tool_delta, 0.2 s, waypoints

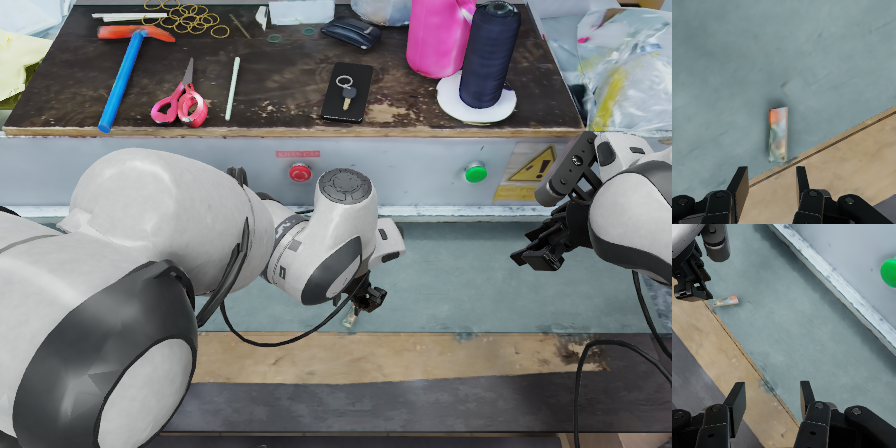R 283 640 431, -35 89 28, 62 0 79, 44. L 20 849 447, 3 100 4, 88 -1 -47, 40. Camera 933, 0 80 59, 100 0 0

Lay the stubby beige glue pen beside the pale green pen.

R500500500500500500499 L516503515500502499499
